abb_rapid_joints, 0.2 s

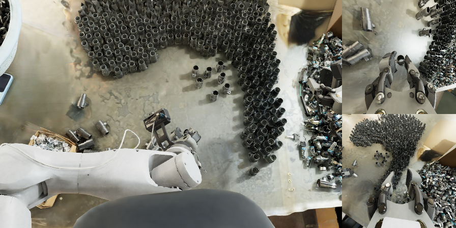R joints 69 -64 -122 -112 29 -24 -43, 472 -390 245, 80 34 -50, 40 -92 0, 31. L joints 13 -78 11 -103 -98 44 65, 395 -69 74, 58 -20 -79, 34 -82 46, 19. Camera 181 -8 935, 31 -2 -95, -6 -100 0
T_ROB_R: MoveAbsJ [69.4,-64.2,-122.2,-112.0,29.5,-24.1,-42.5], vmax, fine, tool0;
T_ROB_R: g_MoveTo 31.5;
T_ROB_L: MoveAbsJ [12.6,-78.1,11.2,-102.8,-98.2,43.7,65.2], vmax, fine, tool0;
T_ROB_L: g_MoveTo 18.7;

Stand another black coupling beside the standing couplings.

T_ROB_R: g_MoveTo 31.4;
T_ROB_L: MoveAbsJ [9.5,-82.8,15.9,-98.2,-90.8,46.1,60.7], vmax, fine, tool0;
T_ROB_L: g_MoveTo 0.0;
